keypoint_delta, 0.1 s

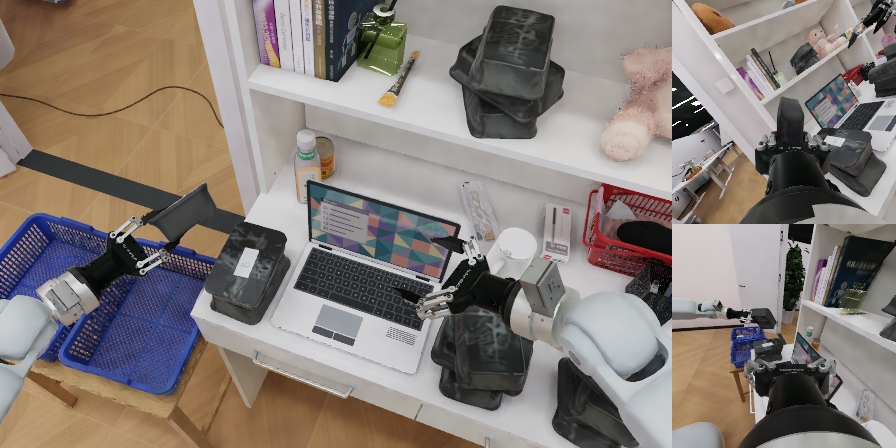R 115 700 410, -67 44 60, 63 -8 77, 101. L -287 775 541, 66 8 75, 58 57 -57, 49. Camera 1003, 0 82 57, 100 0 0

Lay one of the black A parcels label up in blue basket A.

R533500490503510499515515501 L487516504465489531517533481
